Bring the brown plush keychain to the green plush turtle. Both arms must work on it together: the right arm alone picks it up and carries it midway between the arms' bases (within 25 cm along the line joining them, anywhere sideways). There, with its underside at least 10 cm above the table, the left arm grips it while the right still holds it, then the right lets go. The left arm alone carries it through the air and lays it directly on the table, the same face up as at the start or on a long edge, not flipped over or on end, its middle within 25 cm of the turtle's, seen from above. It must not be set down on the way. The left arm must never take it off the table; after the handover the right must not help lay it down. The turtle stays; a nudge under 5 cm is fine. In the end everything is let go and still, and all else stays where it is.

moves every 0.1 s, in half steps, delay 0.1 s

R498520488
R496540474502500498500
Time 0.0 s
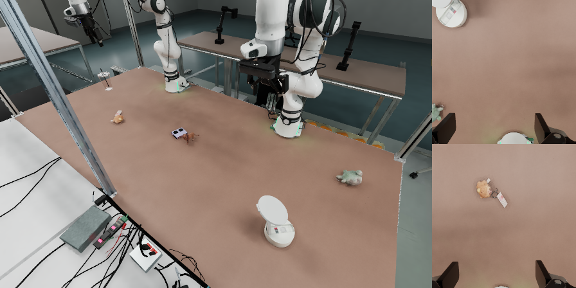C541 R321600591505600507423500564089e393555671 L546601425511599509423503564090e607553514

R494564458504498497500
R494580446
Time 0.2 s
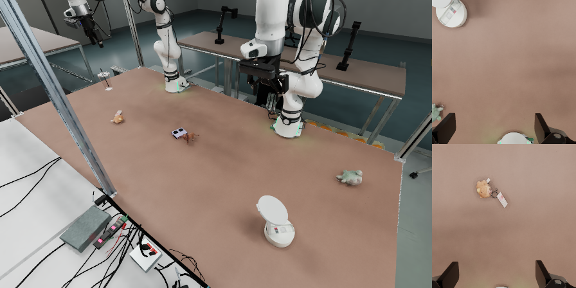C541 R320602590506600507423500563089e392555670 L546601425511599509423503564090e607553514

R493588440503498495500
R497564454
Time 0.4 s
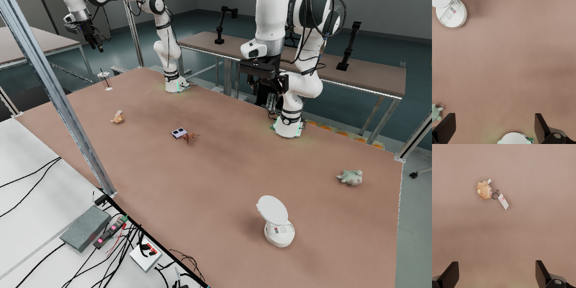C541 R320608587507599509422500562089e391556668 L546601425511599509423503564090e607553514

R497560456
R497558452502502498500
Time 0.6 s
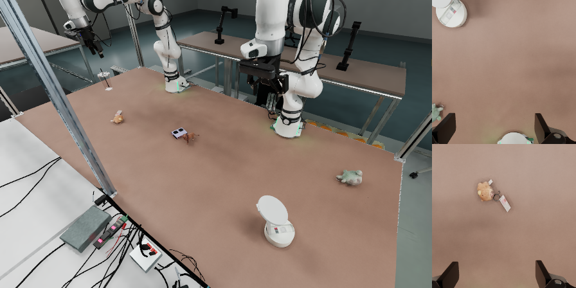C541 R319615584508599510421500562089e389557665 L546601425511599509423503564090e607553514

R498566446
R501554453
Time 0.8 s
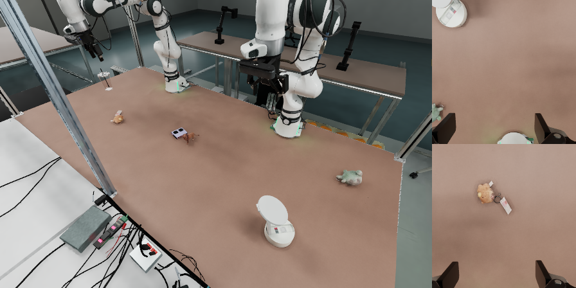C541 R318619581508599511421500561089e387558663 L546601425511599509423503564090e607553514

R499560452502502498500
R498564450501502496500
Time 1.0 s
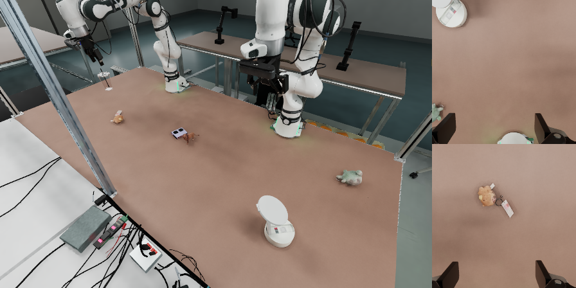C541 R318624578509599512421499561089e386559660 L546601425511599509423503564090e607553514

R495570444501502496500
R496556450
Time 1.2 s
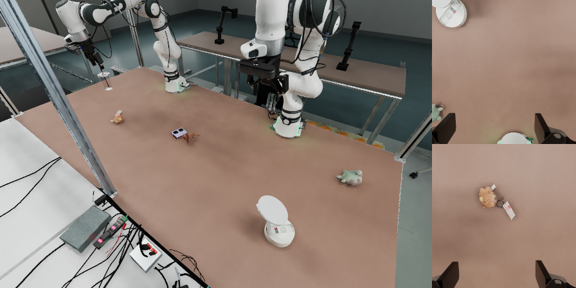C541 R318629575509599513421499561089e384560658 L546601425511599509423503564090e607553514

R496558446501502496500
R495558442
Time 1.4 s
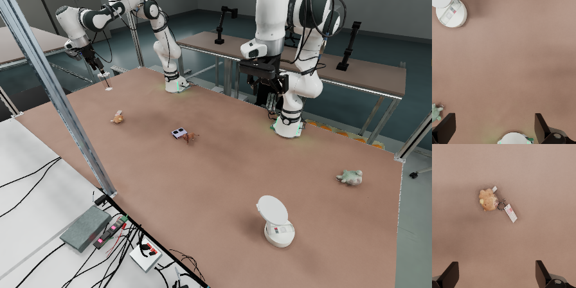C541 R317635573510598515421499561089e382562655 L546601425511599509423503564090e607553514

R494564434501502496500
R495550442
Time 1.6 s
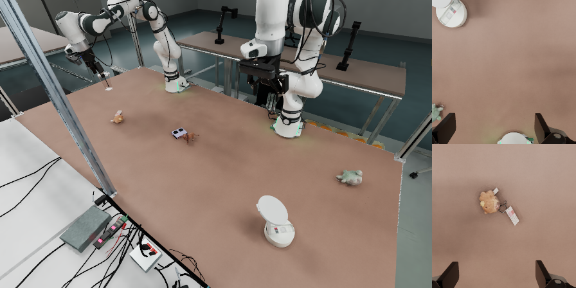C541 R317640570511598516420499560089e381564652 L546601425511599509423503564090e607553514

R493556442
R493562442499502496500
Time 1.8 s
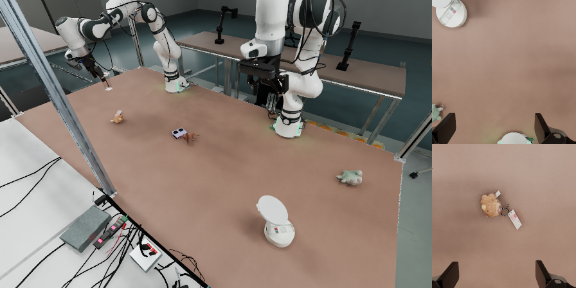C541 R317645567512598517420499560089e379566649 L546601425511599509423503564090e607553514

R493570440499502496500
R496556448
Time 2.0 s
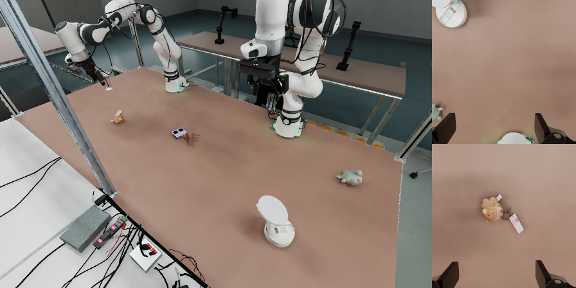C541 R316650564512598518420499560089e377568646 L546601425511599509423503564090e607553514

R496562450499502496500
R497566452501502496500
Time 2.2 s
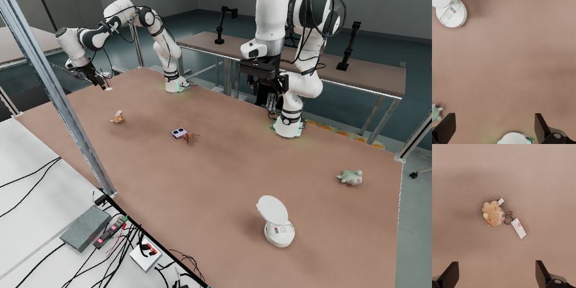C541 R316656562513597519419499559089e375571643 L546601425511599509423503564090e607553514

R499574452
R498560458499502496500
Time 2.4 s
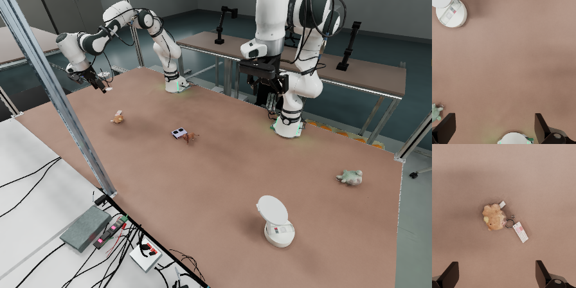C541 R316661560513597520419499559089e374573641 L546601425511599509423503564090e607553514

R498566462499502496500
R499570466501502496500
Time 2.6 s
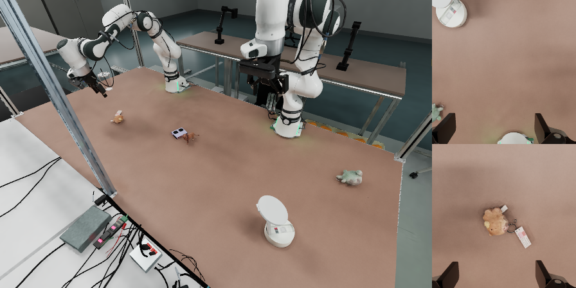C541 R316667558514597521419499559089e372576638 L546601425511599509423503564090e607553514

R501578465
R501562467
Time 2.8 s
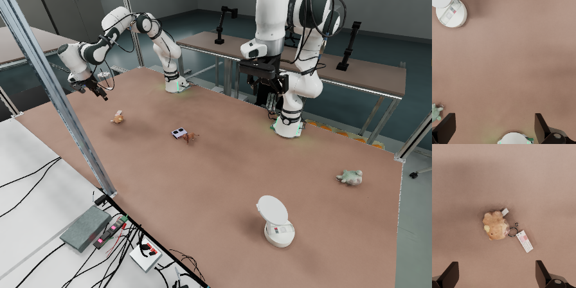C541 R315672557515596522419499558089e371578636 L546601425511599509423503564090e607553514

R502564471499502496500
R502558475
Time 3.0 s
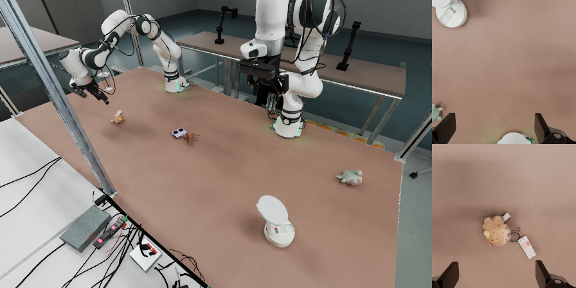C541 R316678556515596523419499558089e370581634 L546601425511599509423503564090e607553514

R503554477499502496500
R503548479
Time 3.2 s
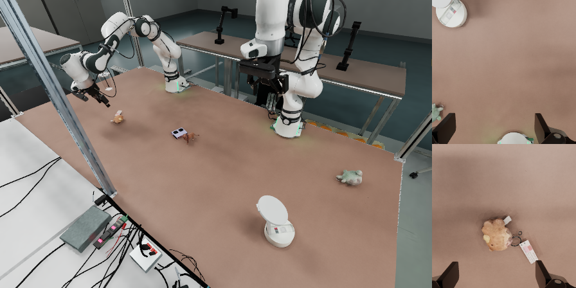C541 R316683556516596523418500558089e369583633 L546601425511599509423503564090e607553514

R503540479
R503524479
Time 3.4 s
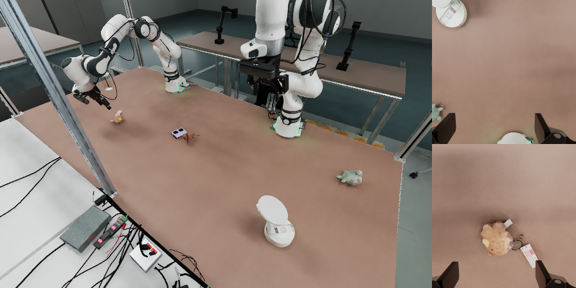C541 R316687556517596524418500558089e368585632 L546601425511599509423503564090e607553514

R503518479498502498500
R503514481
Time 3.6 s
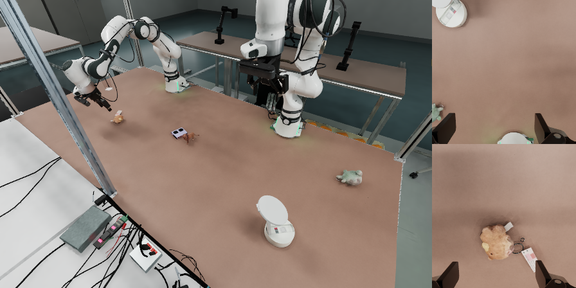C541 R316690556517595524418500558089e367586631 L546601425511599509423503564090e607553514

R503514481
R501516482
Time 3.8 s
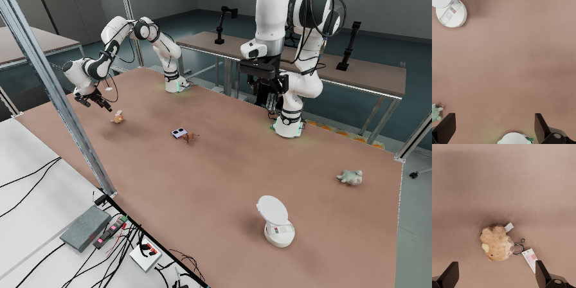C541 R316691556517595525418500558089e367586631 L546601425511599509423503564090e607553514

R502518484498502498500
R502518484
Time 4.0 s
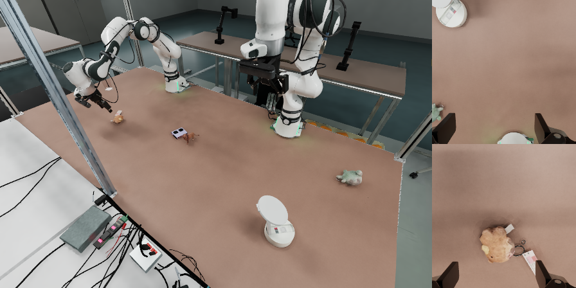C541 R316692556517595525418500558089e367587630 L546601425511599509423503564090e607553514

R502514484
R502508484
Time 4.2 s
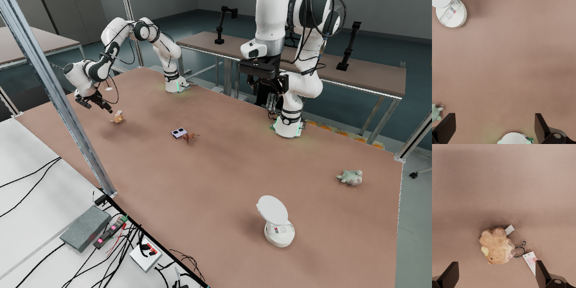C541 R316694556517595525418500558089e367587630 L546601425511599509423503564090e607553514

R501502482
R501498482
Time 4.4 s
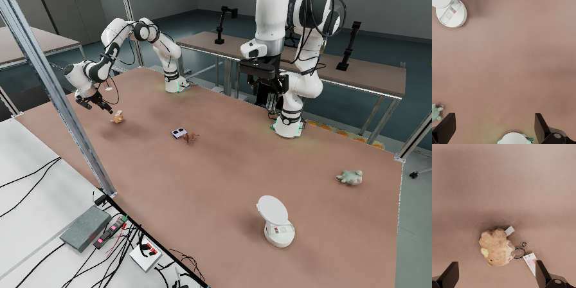C541 R316695556517595525418500558089e367588630 L546601425511599509423503564090e607553514

R501498482
R501498482
R501498482
R502498484
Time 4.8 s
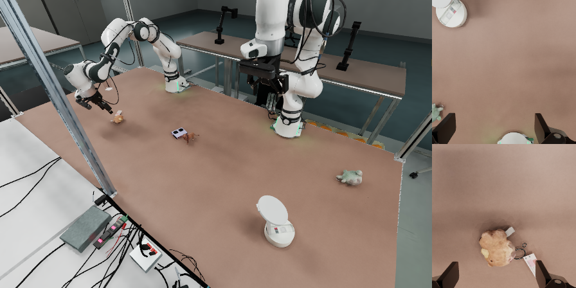C541 R316695555517595525418500558089e367588630 L546601425511599509423503564090e607553514

R502500488
R501500494
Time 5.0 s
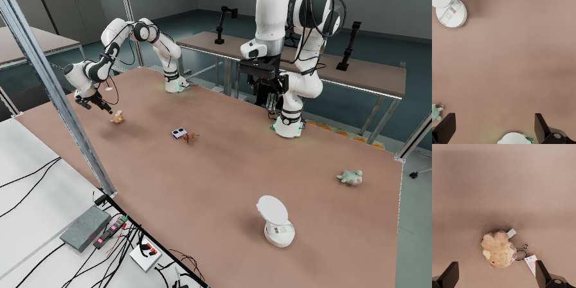C541 R316694554517595524418500558089e367588629 L546601425511599509423503564090e607553514

hold
hold
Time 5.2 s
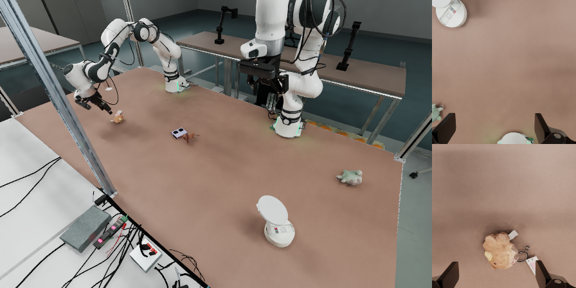C541 R316694554518596524419501558089e366588629 L546601425511599509423503564090e607553514

hold
hold
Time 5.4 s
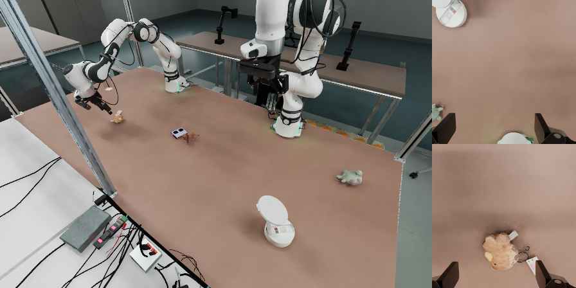C541 R316695553518596524419501558089e366589629 L546601425511599509423503564090e607553514

R508526511
R513554520
R518580528
R522588535
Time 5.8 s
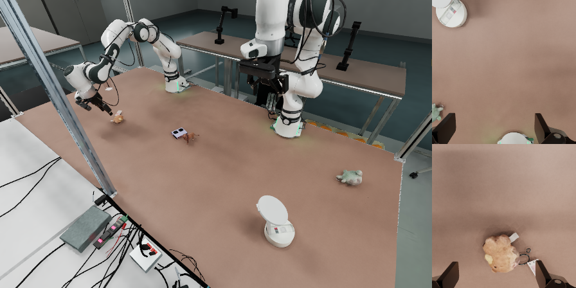C541 R317698554518596523419501558089e366589629 L546601425511599509423503564090e607553514

R524582535
R521560531
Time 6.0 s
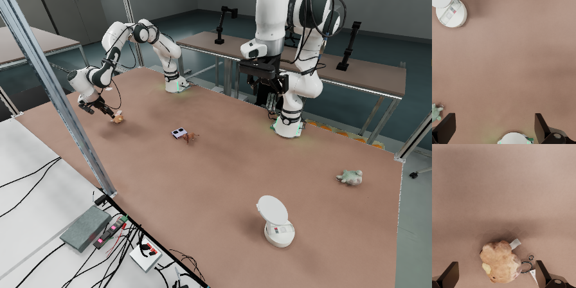C541 R318705555518596524419501558089e366590628 L546601425511599509423503564090e607553514

R518544528
R516532524
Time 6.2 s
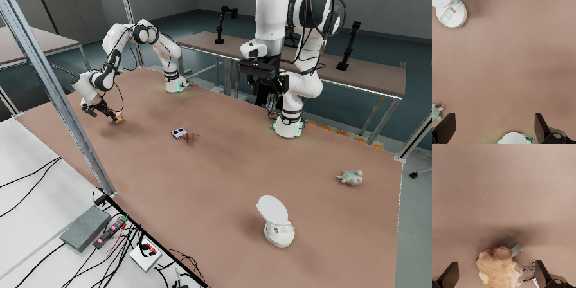C541 R319710557518595524419501559089e365591628 L546601425511599509423503564090e607553514

R514526522
R513522520
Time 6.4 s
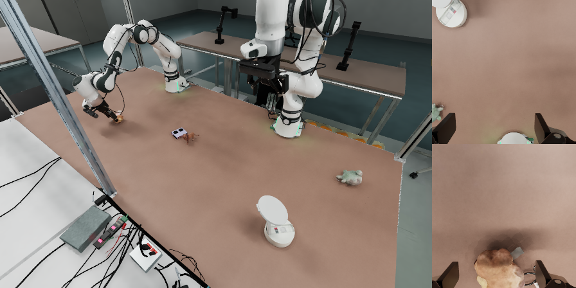C541 R319713558518595524419501559089e365592628 L546601425511599509423503564090e607553514

R511522519
R511520517
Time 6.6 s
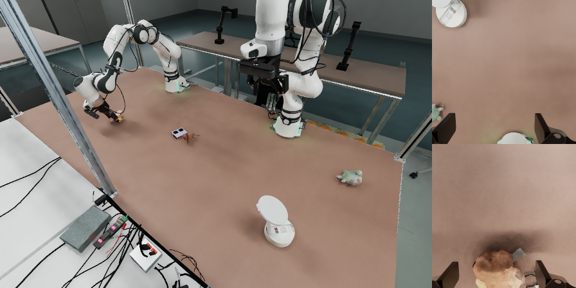C541 R320714558518595524419501559089e365592628 L546601425511599509423503564090e607553514

R511520517
R511520517
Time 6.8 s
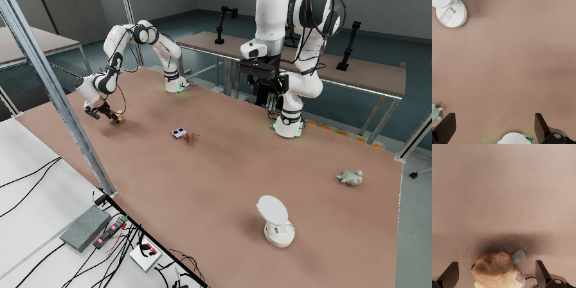C541 R320716559518595524419501559089e365592627 L546601425511599509423503564090e607553514

R511518517
R508512515
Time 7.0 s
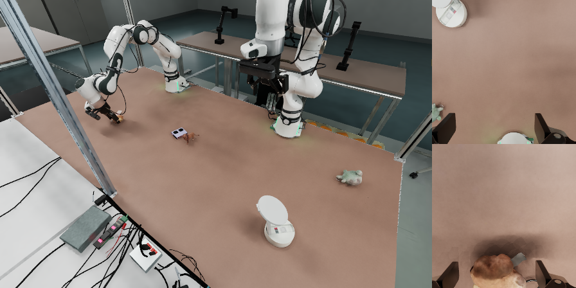C541 R320717559518595524419501559089e365592627 L546601425511599509423503564090e607553514

R508508513
R508502513
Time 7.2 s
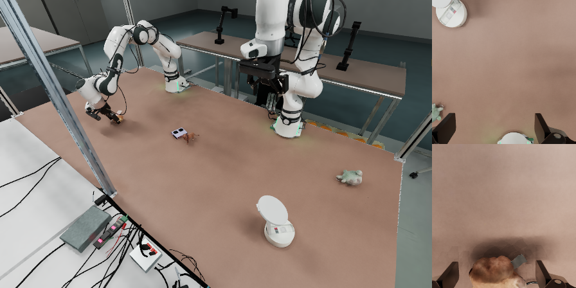C541 R321718559518595524419501559089e365592627 L546601425511599509423503564090e607553514

R508502513
R508502513
R508500513
R508500513
R508500513
R508500513
R508500513
R508500511
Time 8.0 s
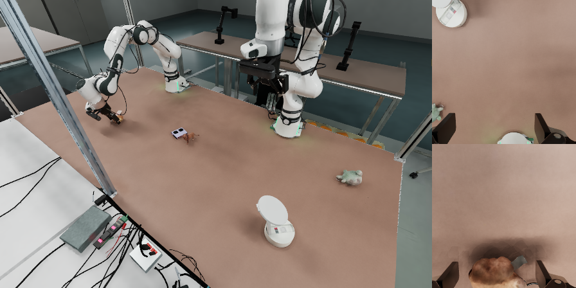C541 R321719559518595524419501559089e365593627 L546601425511599509423503564090e607553514

R505496509
R503492508
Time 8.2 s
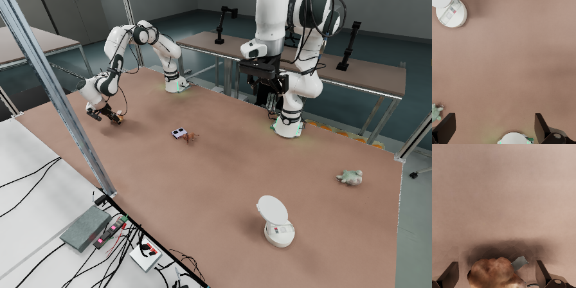C541 R321720560518595524419501559089e365593627 L546601425511599509423503564090e607553514

R503490506
R503488506
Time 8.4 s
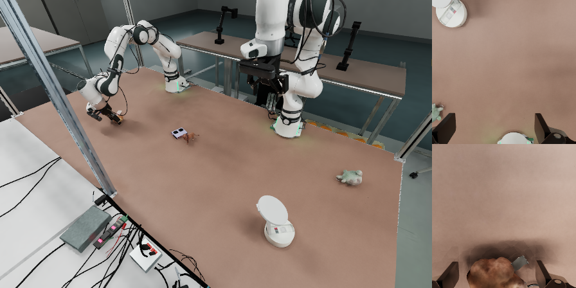C541 R321720560518595524419501559089e365592627 L546601425511599509423503564090e607553514

R503490506
R503490504
R503490504
R503490504
R503490504
R503490504
R503492504
R501494504
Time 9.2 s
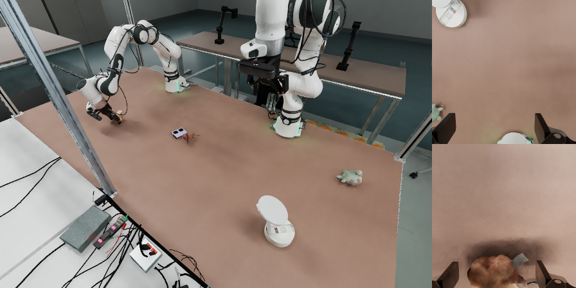C541 R321719560518595524419501559089e365592628 L546601425511599509423503564090e607553514

hold
hold
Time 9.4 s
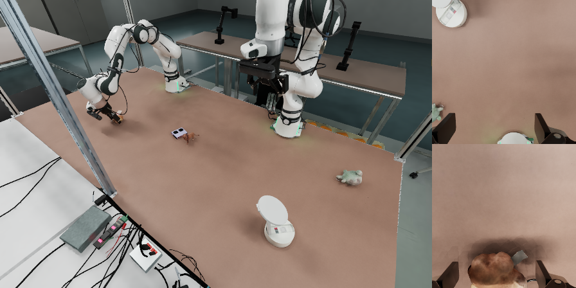C541 R321718561518595524419501559089e366591628 L546601425511599509423503564090e607553514

hold
hold
